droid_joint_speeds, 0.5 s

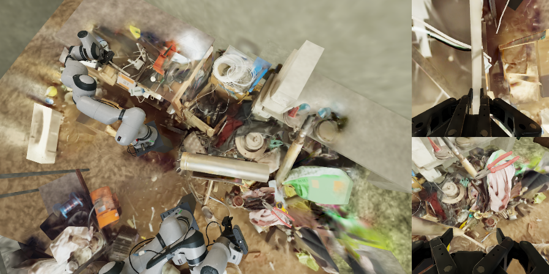R joints -1 -65 -9 -163 -7 126 -5, 346 -422 391, 48 -1 -88, -1 -100 1, 89. L joints -51 -65 130 -78 53 120 130, -67 1099 35, 0 3 -100, -86 -50 -1, 19. Camera 346 -29 1394, 6 13 -99, 91 -41 0

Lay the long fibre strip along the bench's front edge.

[0.00, 0.00, 0.00, 0.00, 0.00, 0.00, 0.00, 0.00, 0.01, -0.03, 0.03, -0.02, 0.05, 0.06, -0.02, 1.00]
